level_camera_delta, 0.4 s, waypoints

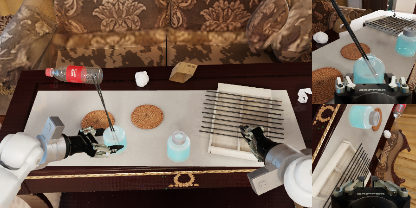R 218 748 611, -22 49 84, -38 -84 39, 15. L -141 851 666, 71 50 50, 58 0 -82, 68. Camera 886, -2 72 69, 100 2 0

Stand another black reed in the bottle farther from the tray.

R623563494478536537501 L500500500500500500490
